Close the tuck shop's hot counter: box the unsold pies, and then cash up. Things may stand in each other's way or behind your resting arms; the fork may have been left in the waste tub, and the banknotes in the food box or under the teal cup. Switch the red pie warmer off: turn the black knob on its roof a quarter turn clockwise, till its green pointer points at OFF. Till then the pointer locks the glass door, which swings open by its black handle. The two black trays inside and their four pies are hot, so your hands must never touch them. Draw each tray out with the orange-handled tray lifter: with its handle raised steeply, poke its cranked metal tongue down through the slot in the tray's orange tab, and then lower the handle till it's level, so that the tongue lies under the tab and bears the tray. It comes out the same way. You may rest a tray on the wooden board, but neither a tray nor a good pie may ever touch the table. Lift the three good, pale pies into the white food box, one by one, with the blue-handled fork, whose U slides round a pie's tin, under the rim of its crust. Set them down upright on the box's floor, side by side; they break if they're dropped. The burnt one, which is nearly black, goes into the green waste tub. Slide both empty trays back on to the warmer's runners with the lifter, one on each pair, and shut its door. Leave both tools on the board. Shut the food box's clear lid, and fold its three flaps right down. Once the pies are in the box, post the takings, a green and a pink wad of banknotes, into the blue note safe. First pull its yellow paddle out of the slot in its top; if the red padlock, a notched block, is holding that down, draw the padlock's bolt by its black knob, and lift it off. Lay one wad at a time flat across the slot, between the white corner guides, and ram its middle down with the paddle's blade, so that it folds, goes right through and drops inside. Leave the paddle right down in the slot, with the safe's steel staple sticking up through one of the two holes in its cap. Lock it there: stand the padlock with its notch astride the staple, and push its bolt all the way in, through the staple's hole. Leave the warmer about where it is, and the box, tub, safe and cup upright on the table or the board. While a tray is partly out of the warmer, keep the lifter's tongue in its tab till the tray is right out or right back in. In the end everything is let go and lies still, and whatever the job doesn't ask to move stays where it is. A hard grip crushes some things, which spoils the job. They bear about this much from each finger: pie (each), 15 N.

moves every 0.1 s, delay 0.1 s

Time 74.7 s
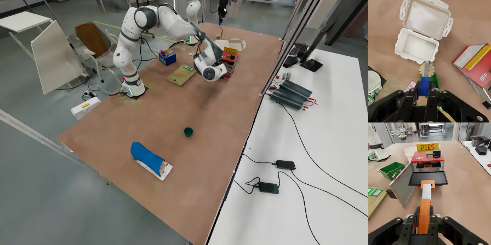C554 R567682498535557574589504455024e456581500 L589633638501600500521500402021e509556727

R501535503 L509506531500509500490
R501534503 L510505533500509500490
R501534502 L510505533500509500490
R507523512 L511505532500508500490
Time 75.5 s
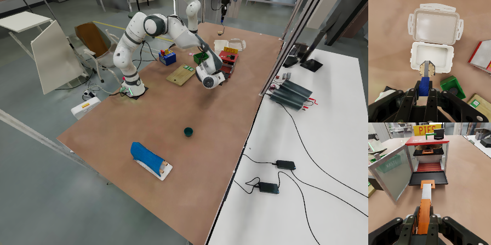C554 R570700506535557574589503455024e462590502 L598638662501600499497500400021e502559735

R500499497 L510516527500508500490
R501500503 L506523517500505499490
R501501503 L503523509
L501520503
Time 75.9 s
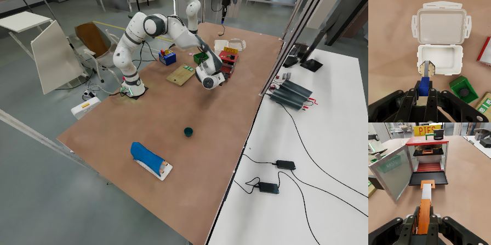C554 R570700506535557574589503455024e462590502 L601646672501600499489499401021e501559737

R500500498 L500510501
L501509500
L501509499
L501512500
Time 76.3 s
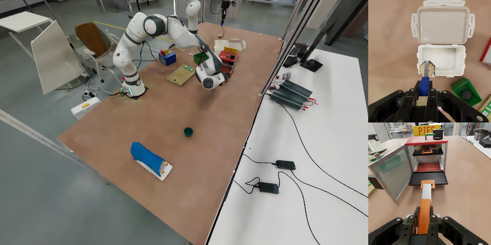C554 R570700505536557574589503455024e463590502 L602650672501600499489499401021e502559737

L500510499500501500490
L500507499
L500507499
L500508499
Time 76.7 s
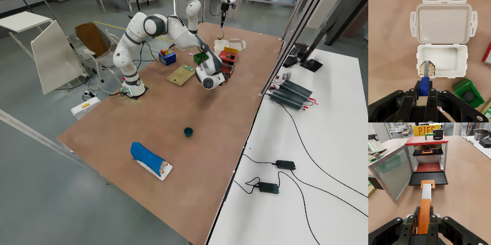C554 R570700505536557574589503455024e463590502 L602654672501600499488499401021e503559736

L500508499
L500505498
L500501498
hold
